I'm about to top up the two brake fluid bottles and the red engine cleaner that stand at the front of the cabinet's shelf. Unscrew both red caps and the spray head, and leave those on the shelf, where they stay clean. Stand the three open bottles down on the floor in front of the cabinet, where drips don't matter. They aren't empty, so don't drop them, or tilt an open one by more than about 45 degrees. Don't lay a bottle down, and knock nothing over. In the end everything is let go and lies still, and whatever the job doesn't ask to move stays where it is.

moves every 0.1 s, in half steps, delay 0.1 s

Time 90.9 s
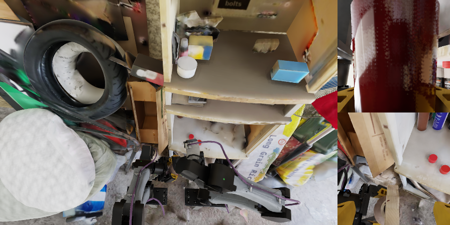C558 R513685312473569567596516523075 L504731308581559506486508599059

R516548417424490495500 L519496521543522509490
R514538415428492499500 L518492523544522507490
R510526417431494505500 L516490525542518505490
R510518420435498507500 L516490527542518503490
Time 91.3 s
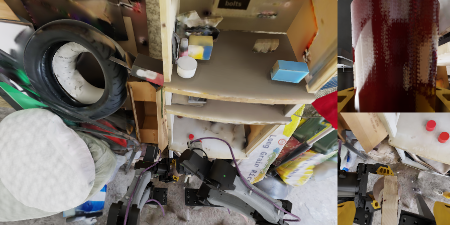C558 R517689306476585548597519514075 L507731307579561503498497600059

R505512426443498510500 L516488527540516503490
R501508430449498512500 L516488527538514501490
R498502448461500511492 L514488523534512500490
R496496468473504510492 L515488521532510498490
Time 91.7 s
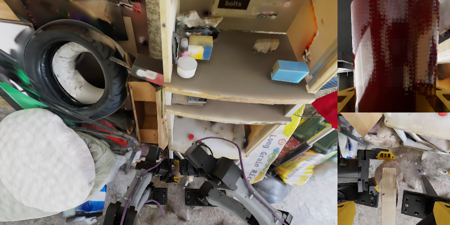C558 R520688301475591534597525504074 L509731306578562502505490599059

R492500473477500508495 L510488523528508498490
R490506475479496507500 L508488527526506498490
R488510473479492507500 L508488529524504498490
R486512471480490505500 L508488529524504498490
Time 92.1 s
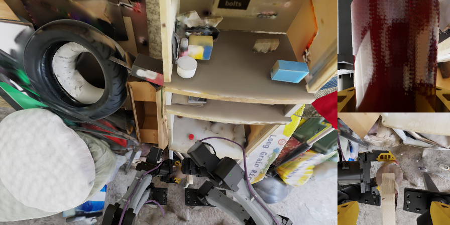C558 R521687301476591534596526499069 L509732305578562502508488599059

R484510471480490505500 L508488529524504498490
R484510471479492507500 L508488529524504498490
R484510473479492507500 L508488529524504498490
R484510473479492507500 L508486529524504498490
R484510473479492507500 L508488529524504498490
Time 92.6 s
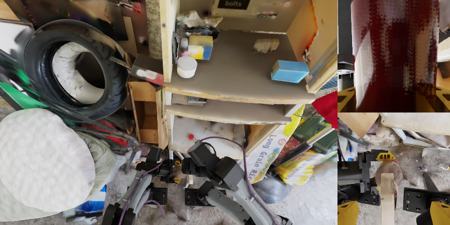C558 R522687301476591534597526499069 L509731305579562502508487599059

R484510473479492507500 L506488527522502498490
R484510473479490507500 L506488525520502499490
R484510473479490507500 L506490525520502499490
R484510473479492507500 L506488523518502497490
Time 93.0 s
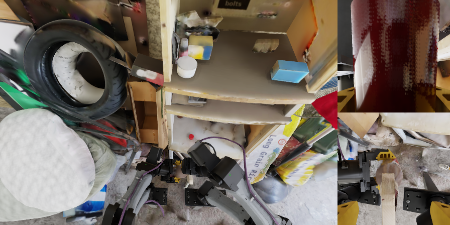C558 R522687301476591534597526500069 L509731306578562503508485599059

R484510473481492507500 L506488525518502497490
R484510473481492507500 L506488525518502497490
R484510473481492507500 L506488525518502497490
R484510473479492507500 L506488525518502497490
R484510473479492507500 L506488525518502497490
R484510473479492507500 L504488522516502497490
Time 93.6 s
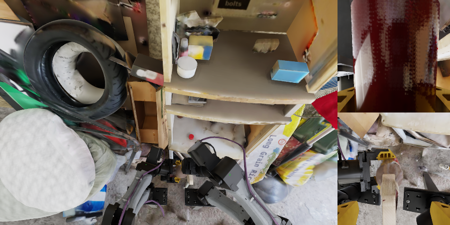C558 R522687301476591534597526500069 L510731306578562503509484598059

R484510473479492507500 L505488520516502497490
R484510473481492507500 L505488518514500499490
R486508475483492507500 L505488518514500499490
R488508475483492507500 L505490518512500499490
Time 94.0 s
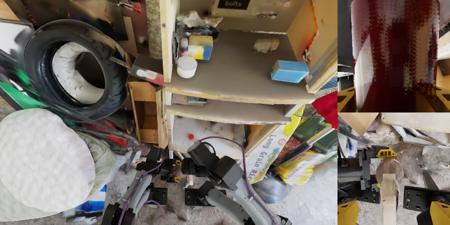C558 R521687300476591532597526500069 L510731306578562504509483598059

R488506477485494507500 L505490518512500497490
R488506477486494505500 L505490518512500497490
R488506477486494505500 L505490518512500497490
R488506477485494507500 L505490516512500497490
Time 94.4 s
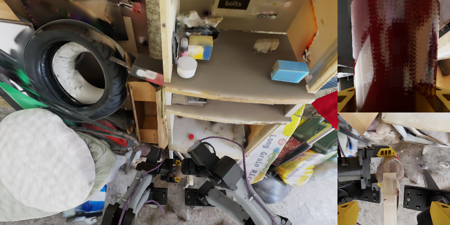C558 R521687300475592532597526500069 L510731306578562504509482598059

R487506479485494507500 L505490516512500497490
R487506479485496507500 L503492514510500499490
R487506479485494507500 L503492512508500499490
R487506479485494507500 L503492512508500499490
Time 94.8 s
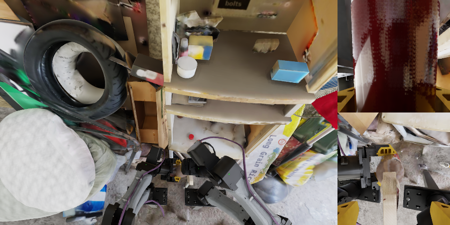C558 R521687300475592531597526500069 L510731307579562505509481598059

R465520485485490515500 L503492512508500499490
R440532492482484525500 L503492512508500499490
R429556505486488527500 L503492512508500499490
R424572519490494527500 L503492512508500499490
R445570510493496520500 L503494510508500499490
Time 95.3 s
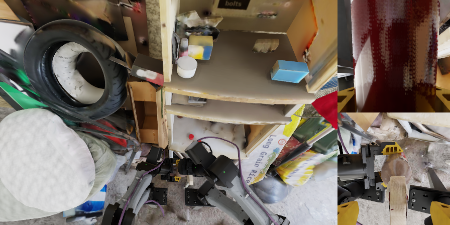C558 R517692301471592528596530501069 L510731307579561505509480598059

R464560499491498513500 L501494508506500498490
R479540484487496509500 L502496506
R492532473484496505500 L500496504
R492522473484496505500 L500496504
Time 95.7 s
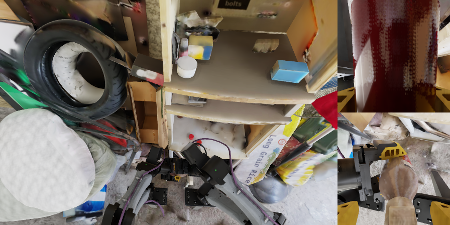C558 R514700303471592527595530501069 L510731308579561506509479597059

R490520475486496505500 L500496504
R490520475484496505460 L500496504
R490520475484496505460 L502496502
R492520475486496505460 L502496502
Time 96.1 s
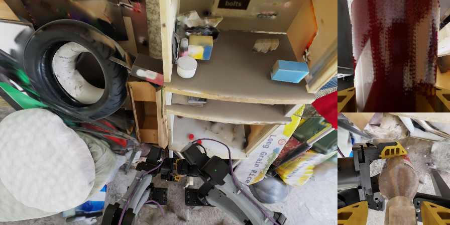C558 R515701303471592527596529501040 L510730308579561506509478597059

R486516477485496509469 L500496504
R486516477485496509470 L500496504
R486516477485496509471 L500496504
R486516477485496509470 L502496502
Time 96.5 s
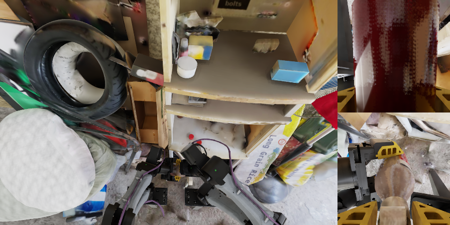C558 R515701303472592527596529501030 L510731308579561506509478597059

R486516477496464502490 L502496502
R485516479505434492490 L500496504
R485514479519392481490 L502496502
R487512479530360472490 L502494500
R492512477539340465490 L504492500
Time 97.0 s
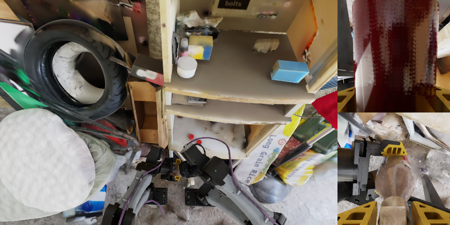C558 R514701303470592527594523527030 L510731309578562507509477597059

R494512477543332461490 L504492500
R499512480545332459490 L504492500
R501512482545336459490 L504492498
R503510482545340459490 L504490498
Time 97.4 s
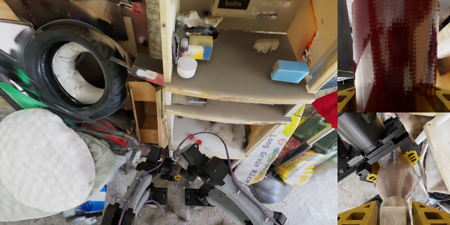C558 R513701301467591524542491590030 L510731309578563508508478597059

R505508484545344461490 L506490498
R505506484545344461490 L508488497500504494490
R505504486545344461490 L510486495501506492490
R505502488545346461490 L512486497505510488490
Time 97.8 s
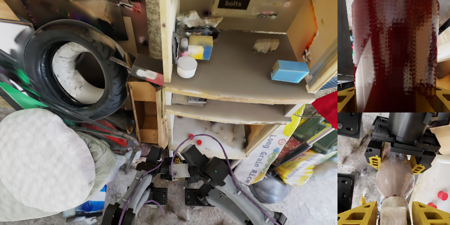C558 R514702300467592523479469593030 L509732310576565509506478597059

R505498490547346463490 L512488499507512486490
R509490487538368469490 L510494503511514487490
R511484483530390472490 L512498507517516485490
R528460468505446482490 L508504505515514489490
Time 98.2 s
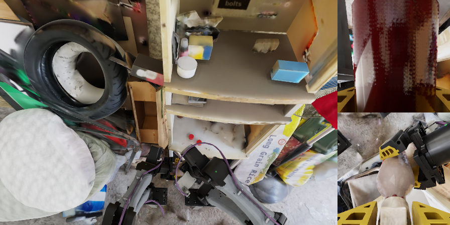C558 R515702299469593521419462545030 L509732310577563509506478597059

R544440451483496489490 L504510500511512491490
R528426470486514499490 L502506496507510492490
R511430491495514508490 L503504492500506494490
R502458496496510506490 L503502486496506494490
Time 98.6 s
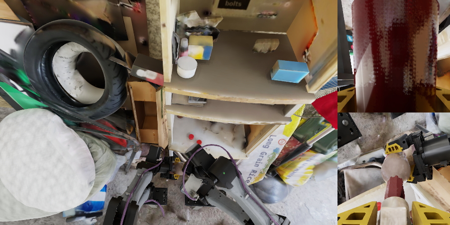C558 R518692297469593521417462540030 L509734311578562510508475596059

R500480494494506504490 L501502488494504496490
R503494488490504499490 L501502490496502496490
R503498488490502499490 L501502490494502496490
R501496490492502499490 L501502490494502496490
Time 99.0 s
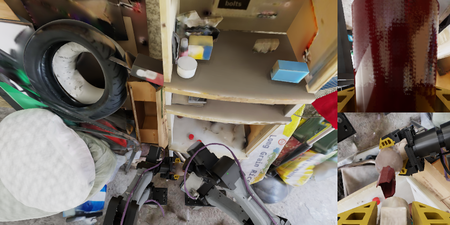C558 R518688298467591524419460542030 L509734311578562509510474596059

R501496490492502499490 L501504490494502496490
R501496490492502499490 L501502490494500496490
R503496492492502499490 L501502490494500496490
R503496492492502499490 L501502490494500496490
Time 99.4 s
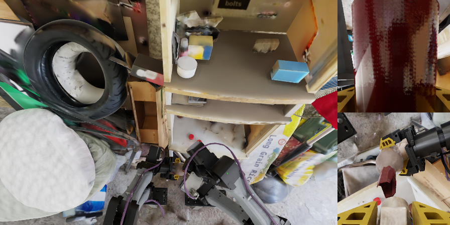C558 R518688298468592524419460543030 L509734311578562509510474596059

R501496490492500499490 L501504490492500497490
R501496490494500500490 L501504490492500497490
R501494490494500502490 L501504490492500497490
R501494492494500502490 L501502490492500495490
R501494492494502502490 L501502490492500495490
R501494490494500502490 L501502490494500496490
R499494490494500502490 L501502492494500498490
R499494490494500502490 L501502492494500498490
R501494490494500502490 L501502492494500498490
R501496490494500500490 L500502494494500498490
R501494490494500502490 L500502494494500498490
R501494490494500502490 L500502494494500498490
R501494490494500502490 L500500494
R501494490494500502490 L500500494
R501496490494500500490 L500500494
R499494490494500502490 L500500494
R518496499496522500490 L500500494
R537496511500544498490 L500500494
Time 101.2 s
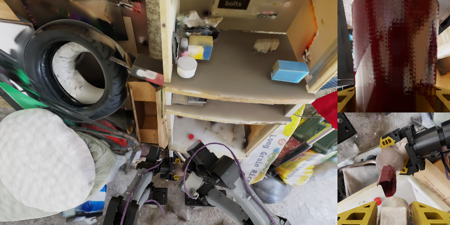C558 R518688298468592524419460544030 L509734310578562508510475596059

R563494523506574496490 L500502496
R584494528512594497490 L498502496
R590496533514598499490 L498502496
R590502537516594501490 L498502496
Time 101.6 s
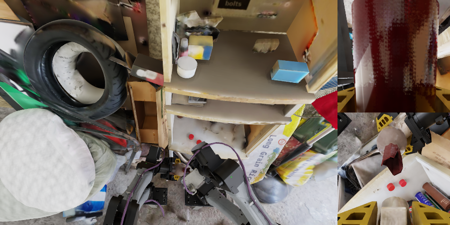C558 R526687302478590538438457566030 L509734310579561507510475596059

R563514541514560505490 L500502496
R535522549515526509490 L500502496
R531532572519514513490 L501500492494500498490
R534540591525512518490 L501496488492500495490
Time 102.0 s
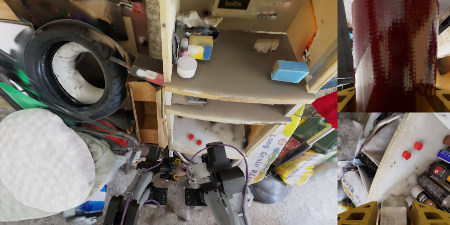C558 R539691307498588548470454583030 L509734310579561508510475596059

R564556615527534518490 L503488482487502491490
R587564633529552516490 L504484476481502489490
R586582643518548507490 L506478472475502484490
R582596644506542500490 L508468473475502482490
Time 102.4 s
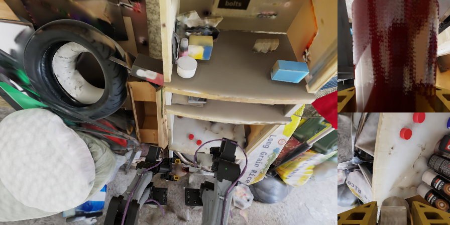C558 R552703320506586551496449586030 L510733309581558505509479597059

R555604632491518491490 L510462477475502480490
R530610618479496484490 L510456479476502478490
R505600591473482492490 L509450485476500478490
R495592564470480500490 L509448485476500478490
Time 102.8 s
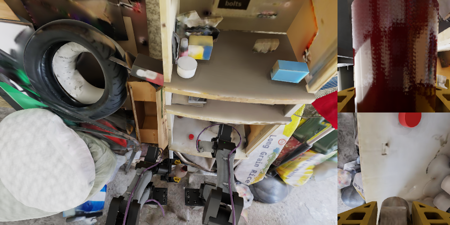C558 R558725337510593535501465594030 L510729306586551500508487599059

R498568550476484504490 L509452485475502480490
R498550552480484505490 L509456485475502480490
R500538550490488503490 L507460486477500484490
R501538546496490502490 L505464490481500487490
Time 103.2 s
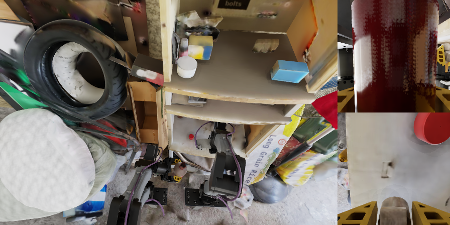C558 R558738343506598519496481598030 L511725305590544496507494600059

R498532530500494502490 L504470494487500489490
R497528520 L502476498488498493490
R493516508498496504490 L502482498492500495490
R490516495494496504490 L500484500494500498490
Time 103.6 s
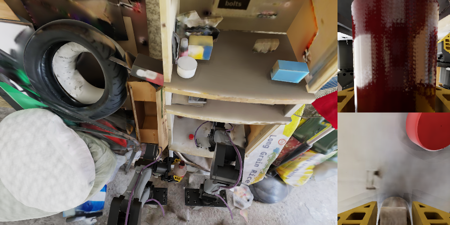C558 R559743346506598517495483598030 L512723305591541495507496600059

R492516495494496504490 L500484500494500498490
R492516495494496504490 L502484498492500497490
R492516495494496504490 L502486496492500497490
R492516495494496504490 L502486496492500497490
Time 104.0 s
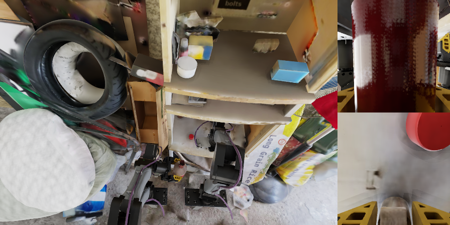C558 R559743346506598517495483598030 L512723305591541496506496600059

R492516495494496504490 L502486496492500497490
R492516495494496504490 L502488496492500497490
R492516495494496504490 L502488496492500497490
R492516495494496504490 L502488496492500497490
R492514495494496504490 L502488496492500497490
R492514495494496504490 L502488496492500497490
R492514495494496504490 L502488496492500497490
R492514495494496504490 L502488496494500498490
R492514495494496504490 L500492496
R492514495494498504490 L500496496
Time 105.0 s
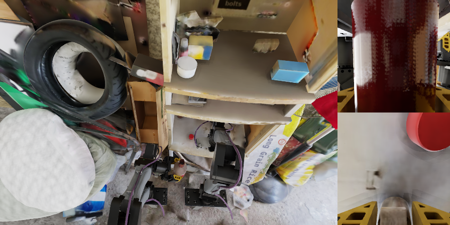C558 R559743346506598517495484598030 L512722305592540495506498600058

R492514495494498504490 L500496496
R492514495494498506490 L500496498
R494514496494498506490 L500496498
R492514495494498506490 L500496498
R492514495494498506490 L500496498
R492514495496498506490 L500496498
R492514495496498506490 L500496498
R492514495496498506490 L500496498
R492514495496498506490 L500496498
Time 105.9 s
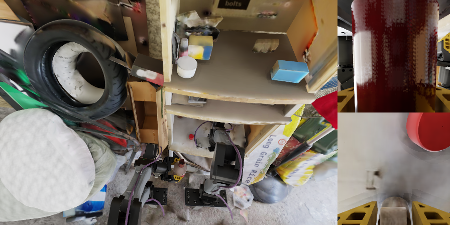C558 R559743346507598516495484599030 L512722305592540495506499600058

R492514495494498506490
R492514495496498506490
R492514495496498506490
R492514495496498506490
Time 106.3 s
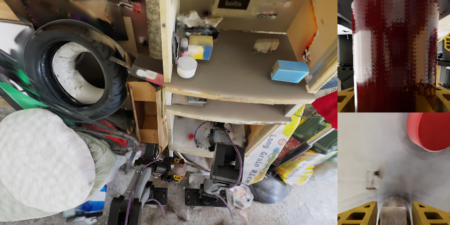C558 R559743346507598516495484599030 L512721304592540494506500600058

R493512491494496506537
R495508488492496505537
R495506492494496506530
R496504494496498506500
R495482492502502504500
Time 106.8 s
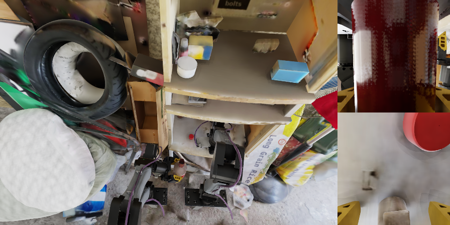C558 R559743347507598517494483598065 L512721304592539494506500600058

R493460489510506505500
R491424485522510504500
R491394481532516502500
R474392444531542520500
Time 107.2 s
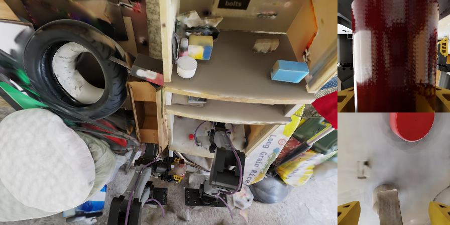C558 R559736348509596527495474596065 L512721304592539494506500600058

R458404411525564540500
R432432357509594569500
R415454321497614592500
R412466305485620593500
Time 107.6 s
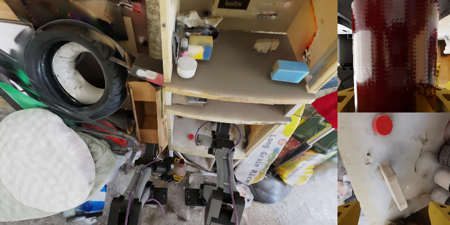C558 R555717338508589545527455585065 L512721304592539494506500600058

R412470301476618586500
R428462330475612566500
R446446358478608551500
R460430413492584533495
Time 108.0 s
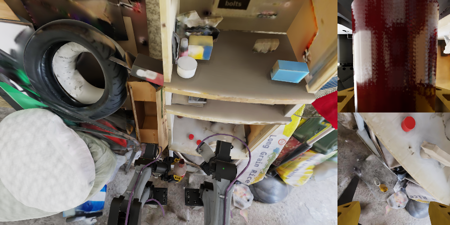C558 R544709312499591543578475557065 L512721304592539494506500600058

R478428450504570522495
R484442469509558519495
R488448477511552519500
R490454477509550521500
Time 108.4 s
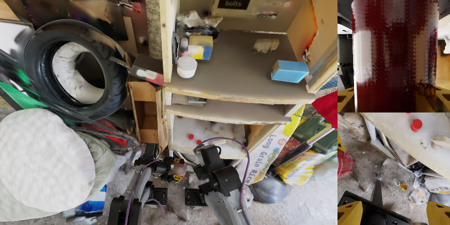C558 R535699305495590544590485541061 L512721304592539494506500600058

R491456479505550520500
R475456486504546528500
R459454491503544536500
R443460484500520530500
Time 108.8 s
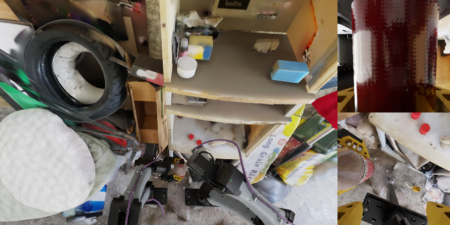C558 R528693301487588545594496534060 L512721304592539494506500600058

R434466475494498522500
R441478480497478508500
R451486484502462498500
R470490494504472498500
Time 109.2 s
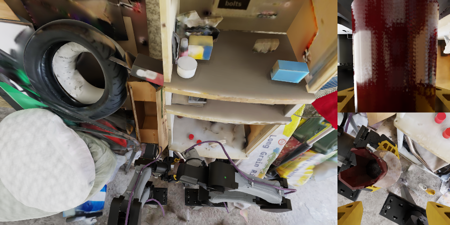C558 R517689297478588541591504541060 L512721304592539494506500600058

R480488495502478502500
R488488497500488502500
R492490495500492504500
R492490495500494504500
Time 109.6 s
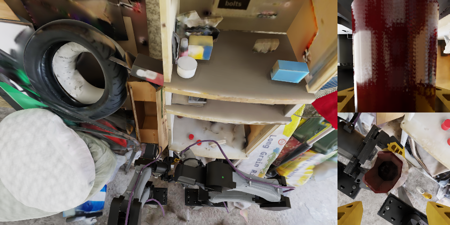C558 R515689297476588541587501549060 L512721304592539494506500600058

R492490497500496504500
R494490498498496506500
R494490498498496506500
R494490498498496506500
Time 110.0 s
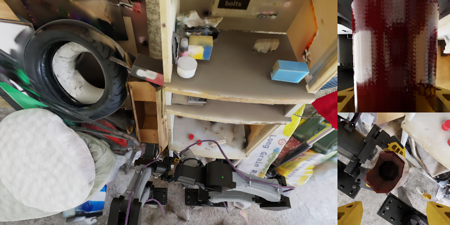C558 R515689297475588540587501550060 L512721304592539494506500600058

R494490498
R494490498
R496490498
R496490498
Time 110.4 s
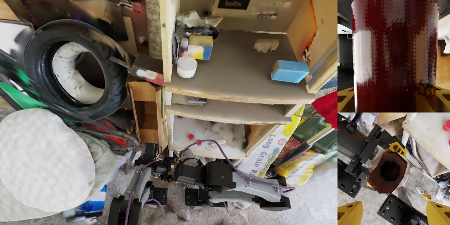C558 R515689297475588540586501551060 L512721304592539494506500600058

R496490498
R496490498
R496490498
R496490498
R496490498
R496490498
R498494500
R500496500
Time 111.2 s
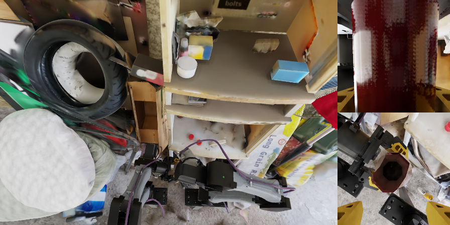C558 R514688297474588539586503551060 L512721304592539494506500600058

hold
hold
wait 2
R481498507502492504500
R463500513504482506500
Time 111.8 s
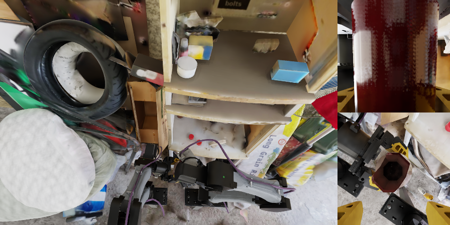C558 R514688297473588539586503551060 L512721304592539494506500600058

R454504525504482506500
R450510532504482502500
R457520537502488498500
R465528538500492494500
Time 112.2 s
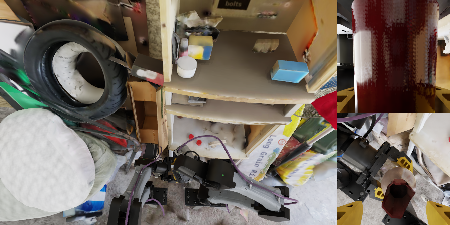C558 R509686301468586541584506554060 L512721304592539494506500600058

R486532523497500490500
R505530508495508490500
R510528499493506489500
R510526497495506492500
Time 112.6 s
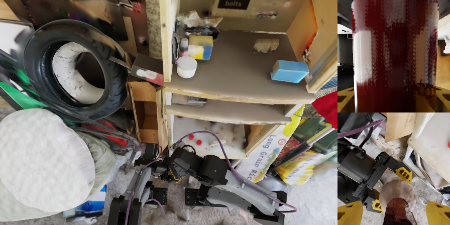C558 R507688305469586541584504553060 L512721304592539494506500600058

R510526497495506492460
R508526497495506492460
R508526497495504492460
R506526494492504493476
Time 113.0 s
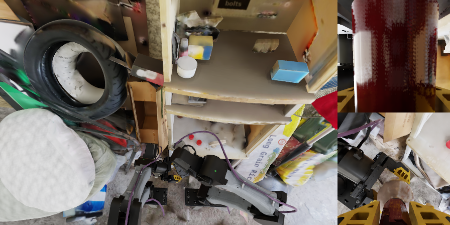C558 R508688305470586542585504553025 L512721304592539494506500600059

R506526494492504493476
R506526494492504493476
R506526494492504493490 L500500500498500500520
R506526494492504493490 L500500500498500500520
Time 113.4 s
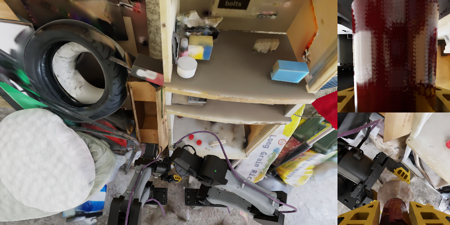C558 R508688305471586542585504553025 L512721304592540494506500600059

R504524494492504493490 L502498502500500500518
R502506500 L498508502
L496514502500498506500
R500496500 L496514502500498506500
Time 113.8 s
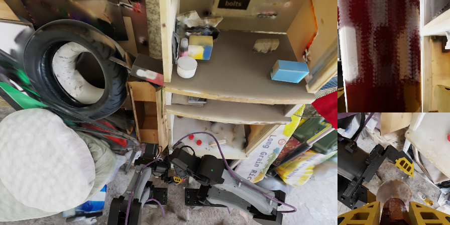C558 R509692305474588539586502552025 L512719304593537494507500600077

R522498498500496496490 L496516500499498508516
R547500493499492492490 L496516502499498508516
R564500497499490492490 L496516502499498508509
R569496495501484492490 L496518502499498508500
